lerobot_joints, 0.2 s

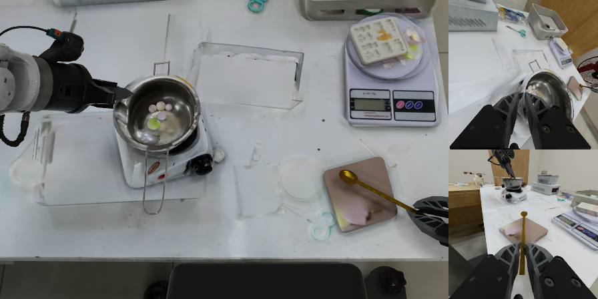R joints -144 12 79 -106 57 -44 15, 285 -238 48, 44 79 -43, 88 -48 1, 10. L joints 156 22 -132 -97 -105 30 -17, 456 219 122, 33 -57 -75, -45 -80 41, 9. Camera -4 0 943, 41 6 -91, 2 -100 -6
{"right_j1.pos": -144.1, "right_j2.pos": 12.2, "right_j3.pos": 78.7, "right_j4.pos": -105.6, "right_j5.pos": 57.3, "right_j6.pos": -43.6, "right_j7.pos": 14.5, "right_grip.pos": 13, "left_j1.pos": 156.3, "left_j2.pos": 21.7, "left_j3.pos": -132.1, "left_j4.pos": -97.4, "left_j5.pos": -105.5, "left_j6.pos": 30.4, "left_j7.pos": -16.7, "left_grip.pos": 11}

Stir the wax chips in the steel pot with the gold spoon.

{"right_j1.pos": -151.7, "right_j2.pos": 7.1, "right_j3.pos": 88.8, "right_j4.pos": -103.7, "right_j5.pos": 55.0, "right_j6.pos": -40.4, "right_j7.pos": 17.3, "right_grip.pos": 0, "left_j1.pos": 156.3, "left_j2.pos": 21.7, "left_j3.pos": -132.1, "left_j4.pos": -97.4, "left_j5.pos": -105.5, "left_j6.pos": 30.4, "left_j7.pos": -16.7, "left_grip.pos": 0}
